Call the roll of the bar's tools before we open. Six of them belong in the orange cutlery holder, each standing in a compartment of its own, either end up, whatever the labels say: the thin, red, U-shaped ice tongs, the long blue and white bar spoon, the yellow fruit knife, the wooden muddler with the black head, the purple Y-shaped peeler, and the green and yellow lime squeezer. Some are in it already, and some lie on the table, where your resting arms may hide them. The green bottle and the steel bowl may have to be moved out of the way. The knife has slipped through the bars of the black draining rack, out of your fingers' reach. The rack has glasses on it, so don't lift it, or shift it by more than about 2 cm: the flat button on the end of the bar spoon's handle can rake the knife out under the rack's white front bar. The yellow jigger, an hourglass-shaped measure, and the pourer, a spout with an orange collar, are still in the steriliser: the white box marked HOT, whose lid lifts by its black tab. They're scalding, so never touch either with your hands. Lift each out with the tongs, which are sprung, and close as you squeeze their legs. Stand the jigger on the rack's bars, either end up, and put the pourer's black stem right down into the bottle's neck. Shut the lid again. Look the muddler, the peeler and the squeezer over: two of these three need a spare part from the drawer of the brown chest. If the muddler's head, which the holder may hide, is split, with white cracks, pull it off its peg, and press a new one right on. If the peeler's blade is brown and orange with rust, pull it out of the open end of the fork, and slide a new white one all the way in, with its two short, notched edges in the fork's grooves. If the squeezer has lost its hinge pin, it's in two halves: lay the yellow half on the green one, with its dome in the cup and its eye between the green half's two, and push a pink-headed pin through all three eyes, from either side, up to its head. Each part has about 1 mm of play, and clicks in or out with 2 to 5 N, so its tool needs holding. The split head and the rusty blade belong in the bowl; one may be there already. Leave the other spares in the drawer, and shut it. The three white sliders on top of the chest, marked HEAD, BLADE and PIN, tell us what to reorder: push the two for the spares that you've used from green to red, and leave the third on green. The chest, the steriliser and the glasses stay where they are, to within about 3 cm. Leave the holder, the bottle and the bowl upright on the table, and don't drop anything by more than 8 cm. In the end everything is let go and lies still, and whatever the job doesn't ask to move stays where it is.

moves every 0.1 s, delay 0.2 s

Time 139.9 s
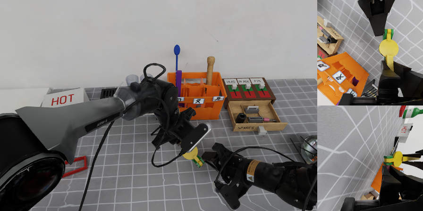C548 R526634312442559556449420532012 L509629324525596509424525440015

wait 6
R500500500500500500516
R500500500500500500516
R500500500500500500512
hold
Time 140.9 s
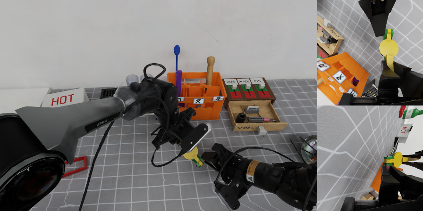C548 R526634312441559555449420532020 L509629324525596510424526440015

L499501499
L499501498
L499501498
L499501499
L499501499
L499501499
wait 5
R505495496 L500498502500498498490
R510491492 L501496504501496497490
R516482491500503502500 L505491509501492494490
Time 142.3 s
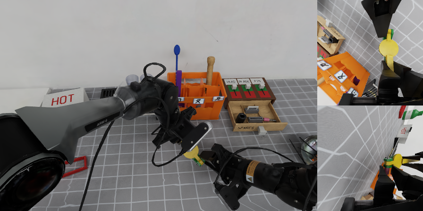C548 R526634312441559555449420531026 L509628324526596510424526440015

R519475492500505503500 L507486515502488490490
R516468503501509507500 L508482520503485488490
R512465513501512509500 L509479522503484487490
R508473514500511508500 L507483518503487489490
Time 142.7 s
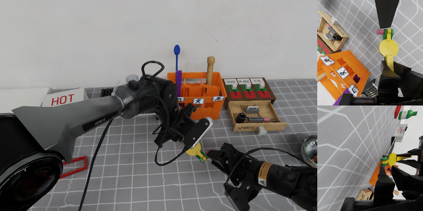C548 R530627310441556558452418531026 L511626326530595512431530434015

R507470518501512510500 L506482518502488489490
R507464521502513512500 L506481519502487489490
R507465520502512512500 L505483517502488490490
R508462520502512513540 L505481519503487489490
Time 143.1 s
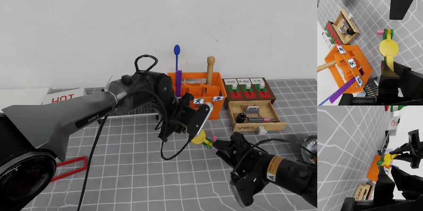C548 R532619313442550564463414534026 L513621331538591518445538426015

R509460519501513514540 L505479520503487488490
R508463516501512513535 L504480519503488489490
R509461514501512514516 L503478520503487488490
R511458513502512516506 L503476521503486487490
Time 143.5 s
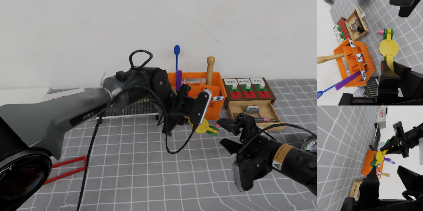C548 R534607319445541572478409535066 L515616335544587524459543420015

R510463511501510514500 L502479519502488489490
R511461510500510516500 L501475521502487488490
R513459508499511518500 L501472523503486486490
R513459508498512521500 L500469524503484484490
